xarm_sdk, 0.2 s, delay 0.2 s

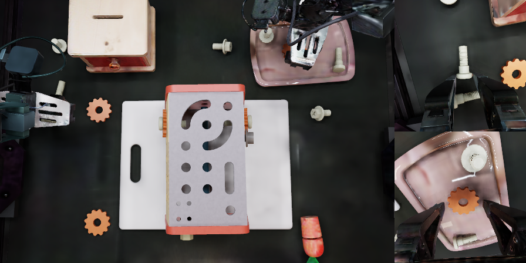R 263 -200 24, 0 1 -100, 97 -23 0, 61. L 142 313 18, 38 -4 -93, -13 -99 -1, 23. Camera 1 4 698, 12 1 -99, 0 -100 -1
right.set_servo_cartesian([262.6, -199.6, 23.7, -180.0, -0.6, 76.5])
right.set_gripper_position(841)
left.set_servo_cartesian([142.4, 312.6, 18.4, -179.7, -22.2, -7.4])
left.set_gripper_position(324)

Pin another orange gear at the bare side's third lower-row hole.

right.set_servo_cartesian([261.8, -198.8, 15.8, -179.9, -0.5, 76.7])
right.set_gripper_position(848)
left.set_servo_cartesian([142.4, 312.6, 18.5, -179.6, -22.2, -7.4])
left.set_gripper_position(0)
